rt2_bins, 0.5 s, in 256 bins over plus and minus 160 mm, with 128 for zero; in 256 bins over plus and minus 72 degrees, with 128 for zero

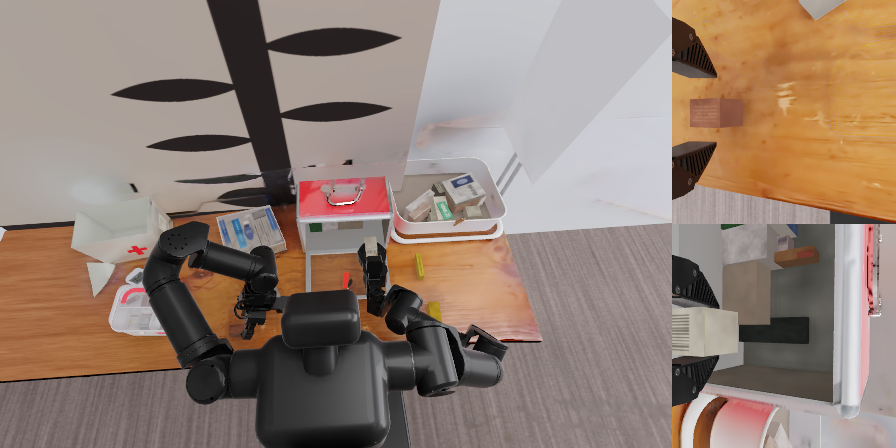R 476 -176 115, 93 -2 -38, -2 -100 0, 43. L 235 278 76, -1 43 -90, -100 -1 0, 60. Camera -146 -41 1357, 51 -1 -86, -6 -100 -2

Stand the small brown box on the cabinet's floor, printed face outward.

0 134 128 128 128 128 128 165 127 130 124 128 128 128 108
